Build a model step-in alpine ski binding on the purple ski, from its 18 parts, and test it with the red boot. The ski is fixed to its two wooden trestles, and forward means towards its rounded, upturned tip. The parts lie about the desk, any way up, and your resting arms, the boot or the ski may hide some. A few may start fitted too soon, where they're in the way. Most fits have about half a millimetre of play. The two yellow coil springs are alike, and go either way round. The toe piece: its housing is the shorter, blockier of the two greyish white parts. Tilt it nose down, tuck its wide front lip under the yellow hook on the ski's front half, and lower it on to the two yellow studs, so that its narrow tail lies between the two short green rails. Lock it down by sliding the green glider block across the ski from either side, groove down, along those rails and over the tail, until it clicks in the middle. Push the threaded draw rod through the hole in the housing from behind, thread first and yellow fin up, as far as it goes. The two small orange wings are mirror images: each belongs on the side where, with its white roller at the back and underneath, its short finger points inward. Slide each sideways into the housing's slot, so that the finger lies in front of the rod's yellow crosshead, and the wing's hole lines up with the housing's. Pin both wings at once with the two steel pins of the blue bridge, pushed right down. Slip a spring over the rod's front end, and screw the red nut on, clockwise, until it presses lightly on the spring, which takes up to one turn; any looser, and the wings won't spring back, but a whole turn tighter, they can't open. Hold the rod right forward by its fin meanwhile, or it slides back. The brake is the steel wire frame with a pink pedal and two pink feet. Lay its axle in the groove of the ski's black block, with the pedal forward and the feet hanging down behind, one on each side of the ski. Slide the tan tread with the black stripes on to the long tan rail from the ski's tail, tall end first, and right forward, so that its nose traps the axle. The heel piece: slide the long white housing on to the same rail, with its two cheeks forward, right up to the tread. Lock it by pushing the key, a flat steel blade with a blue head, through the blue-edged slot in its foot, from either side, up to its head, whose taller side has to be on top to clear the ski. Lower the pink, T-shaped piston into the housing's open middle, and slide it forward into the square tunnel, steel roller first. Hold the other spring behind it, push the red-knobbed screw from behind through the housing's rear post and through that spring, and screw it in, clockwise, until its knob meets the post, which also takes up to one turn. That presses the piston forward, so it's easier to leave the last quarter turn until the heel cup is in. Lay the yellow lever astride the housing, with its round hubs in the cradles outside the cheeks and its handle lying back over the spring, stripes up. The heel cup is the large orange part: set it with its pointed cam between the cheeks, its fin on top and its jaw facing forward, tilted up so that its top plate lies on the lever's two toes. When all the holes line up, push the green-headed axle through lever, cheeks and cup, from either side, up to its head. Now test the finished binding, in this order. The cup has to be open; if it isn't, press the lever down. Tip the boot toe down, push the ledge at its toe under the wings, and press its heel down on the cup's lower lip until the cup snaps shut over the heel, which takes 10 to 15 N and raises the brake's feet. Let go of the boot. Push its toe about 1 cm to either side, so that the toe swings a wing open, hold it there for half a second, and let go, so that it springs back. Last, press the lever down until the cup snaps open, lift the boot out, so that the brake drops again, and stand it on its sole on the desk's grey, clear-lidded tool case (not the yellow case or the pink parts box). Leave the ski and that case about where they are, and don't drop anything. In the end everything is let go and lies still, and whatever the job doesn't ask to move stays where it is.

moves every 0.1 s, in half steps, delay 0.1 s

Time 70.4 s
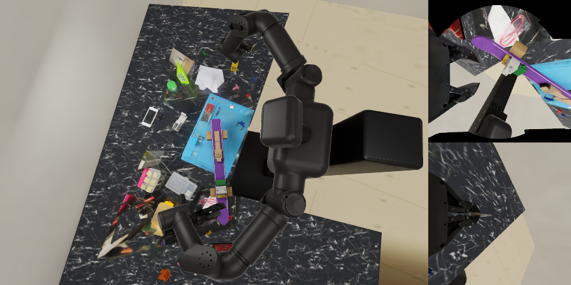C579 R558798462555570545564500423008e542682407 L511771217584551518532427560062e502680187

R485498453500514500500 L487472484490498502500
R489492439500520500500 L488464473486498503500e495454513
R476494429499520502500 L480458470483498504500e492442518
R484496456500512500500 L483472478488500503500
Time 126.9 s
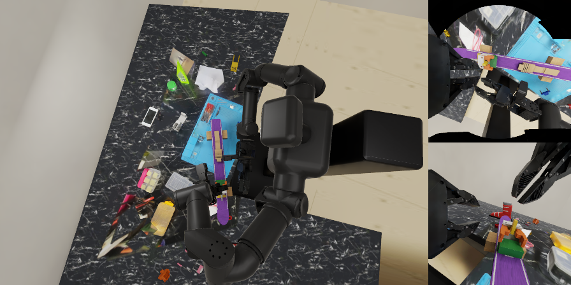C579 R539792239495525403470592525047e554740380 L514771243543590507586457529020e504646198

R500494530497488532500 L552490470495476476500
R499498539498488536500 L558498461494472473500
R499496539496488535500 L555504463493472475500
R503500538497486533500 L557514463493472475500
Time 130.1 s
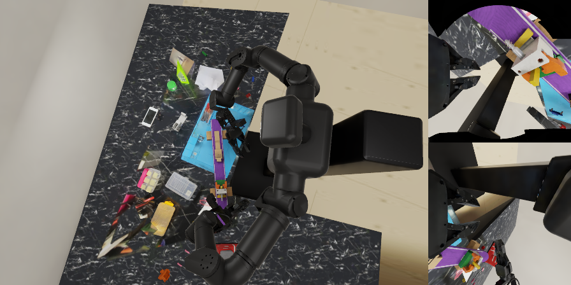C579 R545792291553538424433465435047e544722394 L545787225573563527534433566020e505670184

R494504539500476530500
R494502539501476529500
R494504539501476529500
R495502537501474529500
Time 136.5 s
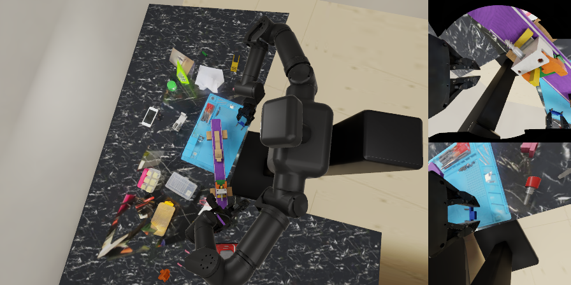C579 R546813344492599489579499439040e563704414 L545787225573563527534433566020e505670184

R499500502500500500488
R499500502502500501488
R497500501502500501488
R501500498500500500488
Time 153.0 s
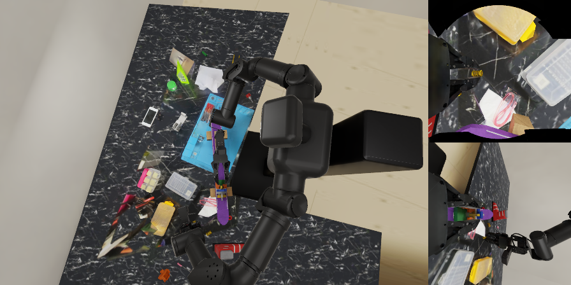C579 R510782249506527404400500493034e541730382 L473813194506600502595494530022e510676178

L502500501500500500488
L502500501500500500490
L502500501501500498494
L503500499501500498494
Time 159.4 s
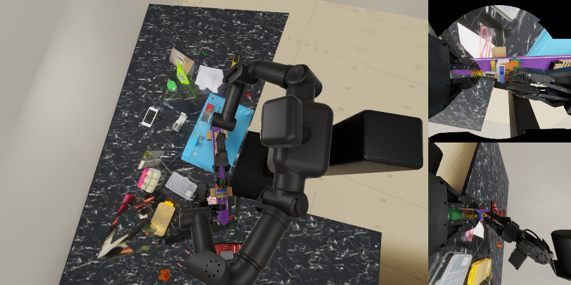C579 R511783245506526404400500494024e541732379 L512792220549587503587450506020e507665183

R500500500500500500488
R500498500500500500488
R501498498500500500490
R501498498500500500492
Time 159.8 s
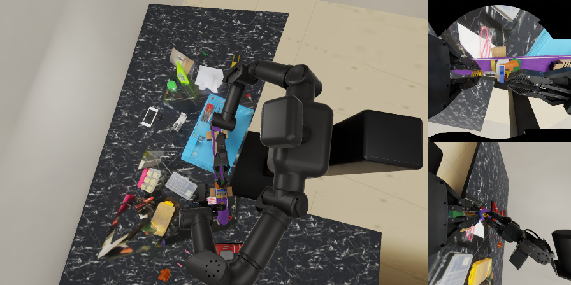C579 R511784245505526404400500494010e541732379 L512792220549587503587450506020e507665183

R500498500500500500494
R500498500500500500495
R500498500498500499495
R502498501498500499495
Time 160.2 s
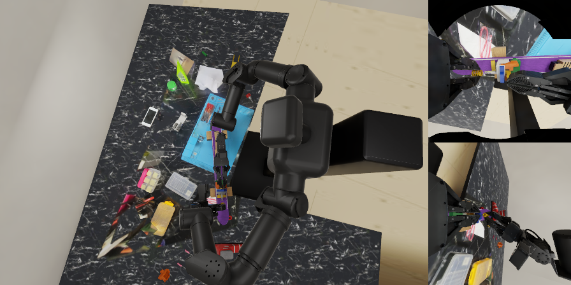C579 R511784245505526404400500494008e541732379 L512792220549587503587450506020e507665183

R500498500500500500504
hold
hold
hold
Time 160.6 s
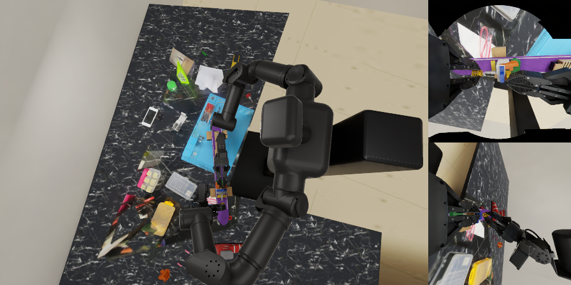C579 R511784245505526404400500495008e541733379 L512792220549587503587450506020e507665183

R502498494500498500500
R502498490499496502500
R500498489
R501498494
R502498496
R502498496
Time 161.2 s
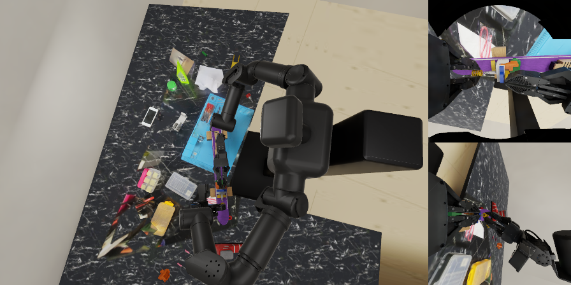C579 R511784244506526404400500493008e540733378 L512792220549587503587450506020e507665183

R502498496
R502498496
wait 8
L499502506504498500500
L499504513508498501500
L499502508
L499498502
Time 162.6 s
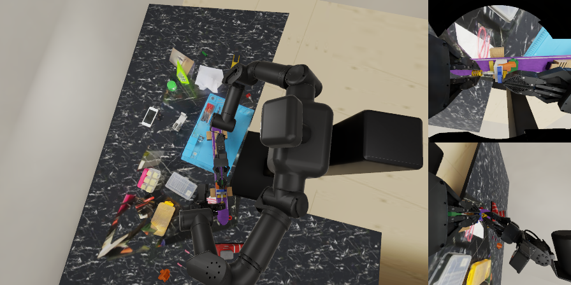C579 R511784244506526404400500493008e540733378 L512792222549587507587451505020e508666182

L502498501
L504498502
L504502502
L501504503
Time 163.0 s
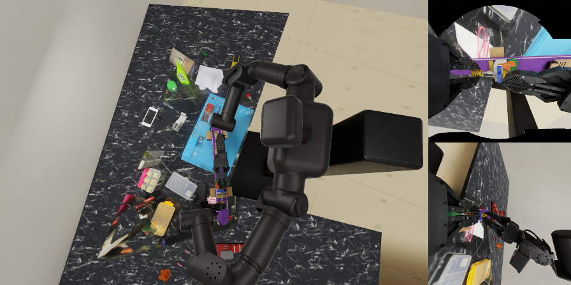C579 R511784244506526404400500493008e540733378 L512792222549587507587451505020e508666182

L501504503
L497502503
L495500502
L497498503
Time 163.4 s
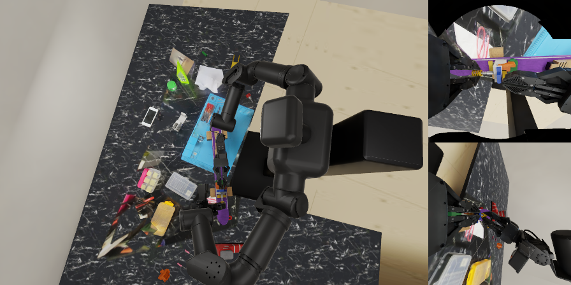C579 R511784244506526404400500493008e540733378 L511793222549587507587451505020e508666182

L501496503
L501494503
L503494503
L505496504
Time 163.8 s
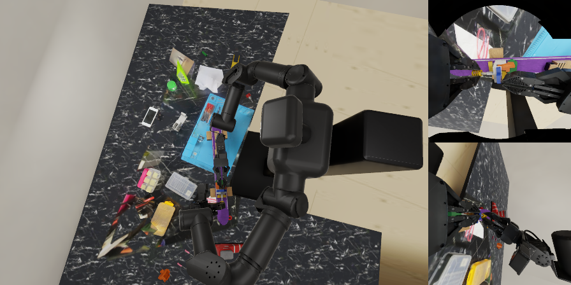C579 R511784244506526404400500493008e540733378 L511792223549587507587451505020e508666182

L505500504
L503502503
L501504503
L499504502
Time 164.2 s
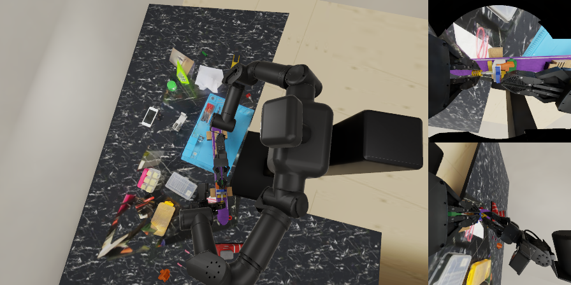C579 R511784244507526404400500493008e540733378 L512792223549587507587451505020e508666182

L498500504
L497498503
L498498504
L501498503
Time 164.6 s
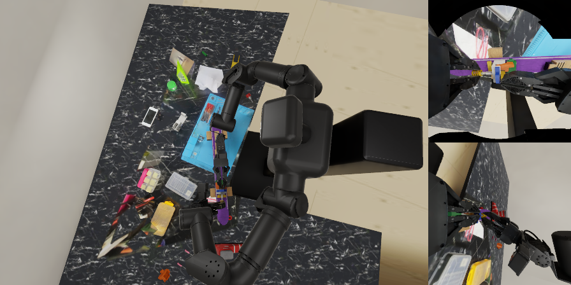C579 R511784244507526404400500493008e540733378 L511792223549587507587451505020e507666183

L502498505
L501498509
L500498511
L501500507
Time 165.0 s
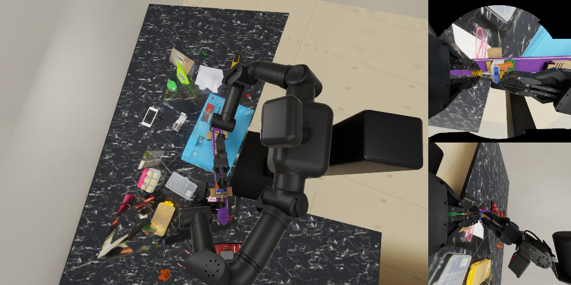C579 R511784244507526404400500493008e540733378 L511792224549587507587451506020e507666183

hold
hold
hold
L501500509
L499500517
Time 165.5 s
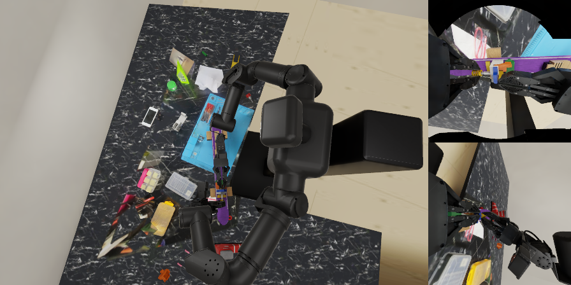C579 R511784244507526404400500493008e540733378 L511792225549587507587451505020e506666184

L500500520
L500500520
L500500511
L499500508
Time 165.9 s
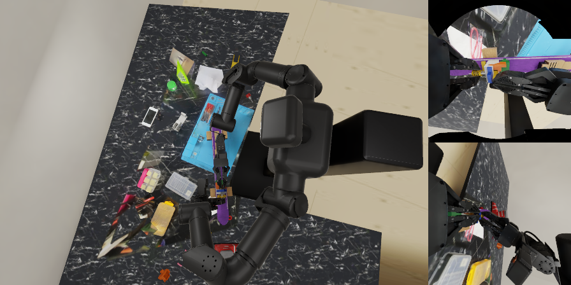C579 R511784244507526404400500493008e540733378 L511792229549587507587451505020e504666186

L500500511
L499500513
L499500508
L499500508
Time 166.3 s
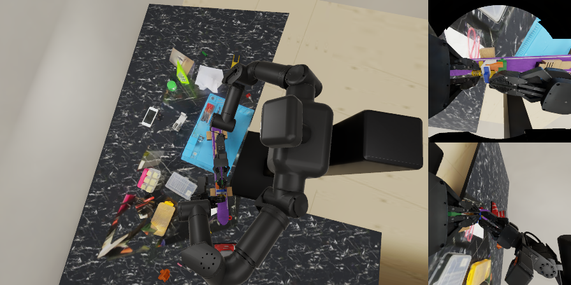C579 R511784244507526404400500493008e540733378 L511792231549587507587451505020e503666187

L498500510
L499500508
L500500504
hold
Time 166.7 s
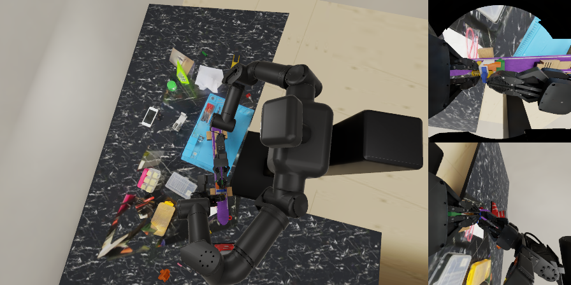C579 R511784244507526404400500493008e540733378 L511792232549587507587451505020e502667188

hold
hold
L499500502500500500514
L499500502500500500509
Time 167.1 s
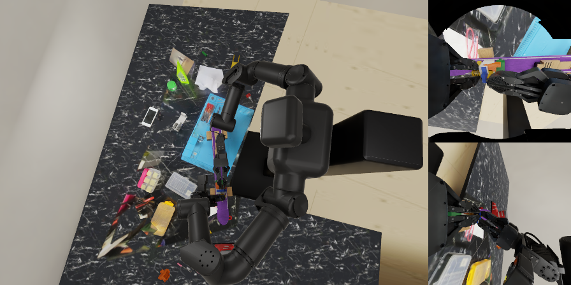C579 R511784244507526404400500493008e540733378 L511792233549587507587451505022e502667189

L500500500500500500506
hold
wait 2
L484472496
L468444493
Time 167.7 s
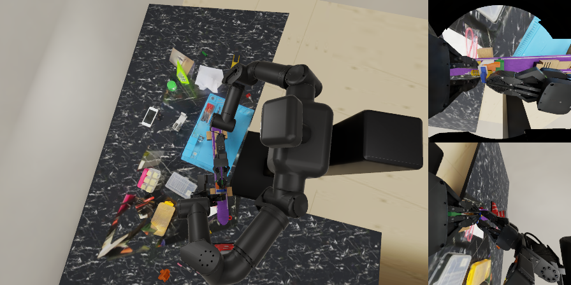C579 R511784244507526404400500493008e540733378 L511790233550586507586450505028e503664188

L465416496
L477400497
L487392501
L491390501e556454470
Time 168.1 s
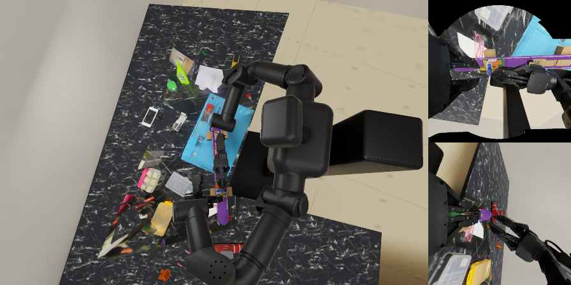C579 R511784244507526404400500493008e540733378 L507771232550586506586450505028e510655185

L493390501e558462470
L492390503
L491390501
L494392499
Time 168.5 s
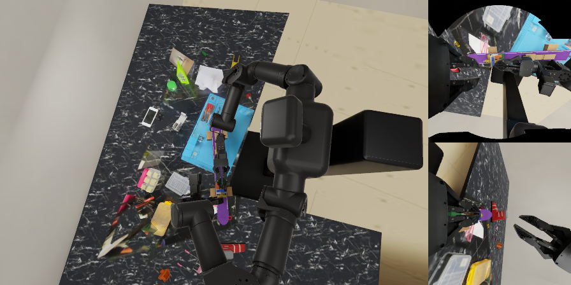C579 R511784244507526404400500493008e540733378 L507748232550586507586449505028e520647181

L494438499
L494482499
hold
hold
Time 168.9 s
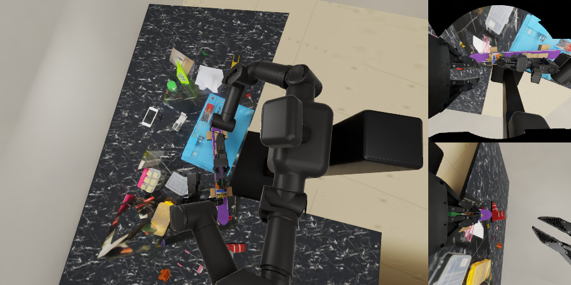C579 R511784244507526404400500493008e540733378 L506741232549587507587451505028e525643180

L500500496e503500499
L498502490497500501500e503500499
L492508483494500504500e501500498
L486512477493500506500e500500500
L483516469491502505500e501502498
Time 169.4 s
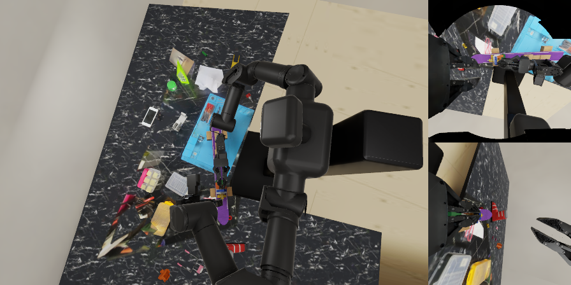C579 R511784244507526404400500493008e540733378 L504742229547588504588453506028e525643180

L479520458489502506500e501502498
L477522451488500508500e501502498
L474526443485500511500e502502496
L468524437482502512500e501504498
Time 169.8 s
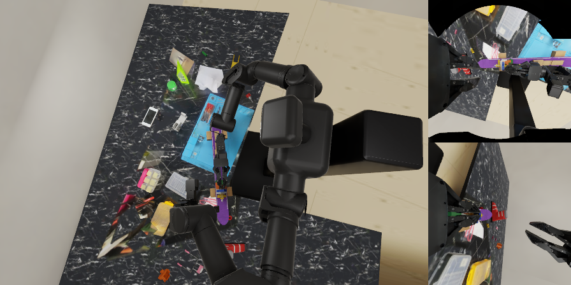C579 R511784244507526404400500493008e540733378 L499747219541591495591460509028e525643180

L469524430480504511500e501504498
L469526424480504511500e501504498
L468524417479504513500e502504496
L465520409477504514500e502504496
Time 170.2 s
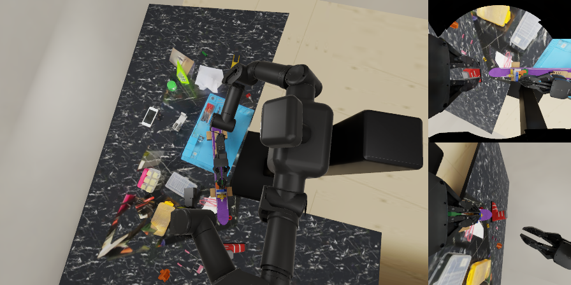C579 R511784244507526404400500493008e540733378 L492752204532593480595470511028e525644179

L462516406475506513500e502504496
L463514402473508512500e499506497
L465510398472508514500e502506496
L466506396470510513500e502506494
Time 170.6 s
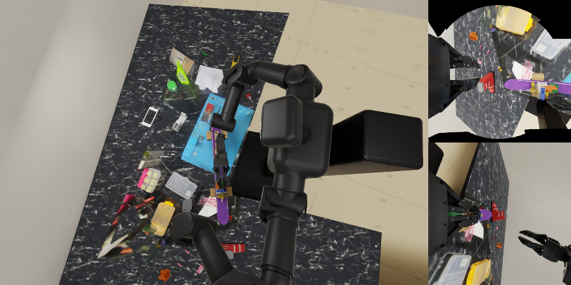C579 R511784244507526404400500493008e540733378 L483754183519590460598483509028e525645178

L466500396470512513500e502504494
L468496397470514513500e504504495
L469490398469516513500e504504495
L468484402469518511500e504504495
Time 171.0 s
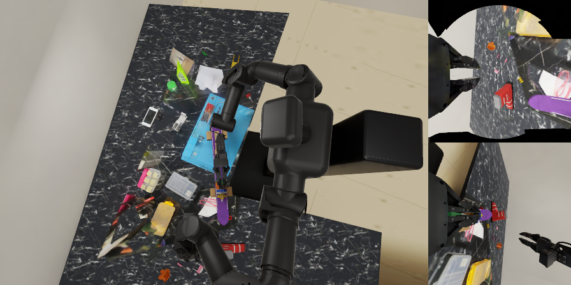C579 R511784244507526404400500493008e540733378 L475753162504580440600495499028e526646177

L468480406469520511500e505504493
L470476413469520511500e507504494
L471472420469522511500e507504494
L471470429470526509500e507504494
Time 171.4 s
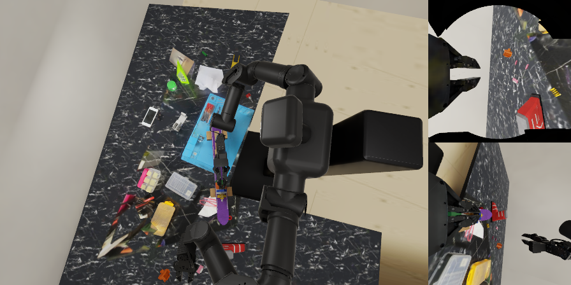C579 R511784244507526404400500493008e540733378 L466748145485564424598502482028e527647176

L476470438472526505500e507502494
L475470446472528505500e507502494
L477470458472530505500e507504494
L483474469473532502500e509504495
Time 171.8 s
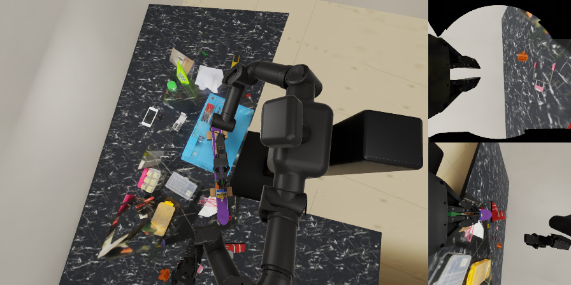C579 R511784244507526404400500493008e540733378 L459741135464546419592501460028e528648175

L485480479476532501500e509502495
L488482486478534500500e509502495
L494488499479536498500e509502495
L501492509480536496500e509502495
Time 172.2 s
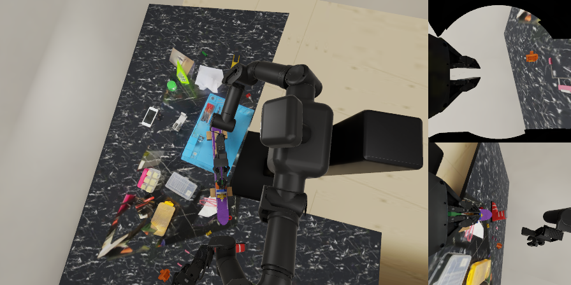C579 R511784244507526404400500493008e540733378 L456737134442532425577493437028e530648174

L506500518483536495500e509502495
L511504524485536494500e509502495
L518510534488536493500e510500496
L525516539489536491500e510500496
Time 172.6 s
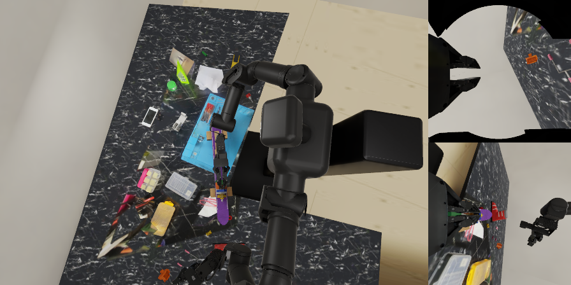C579 R511784244507526404400500493008e540733378 L457738142424528441556482419028e532648173

L531520544491538490500e510498496
L541522548494536489500e510498496
L550526552495534487500e510496498
L555526556497534486500e510496498
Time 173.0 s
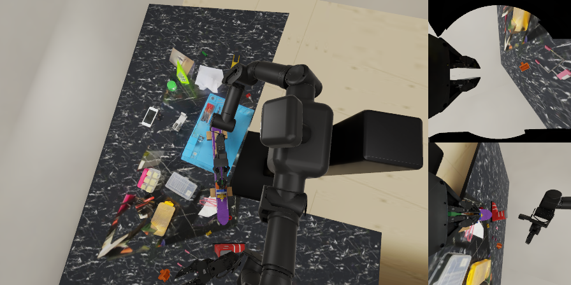C579 R511784244507526404400500493008e540733378 L464743154413532463529475408028e534648172

L561526556500534485500e512496498
L567524557502532486500e510496498
L572524555502530486500e510498498
L576522556503530484500e510498498
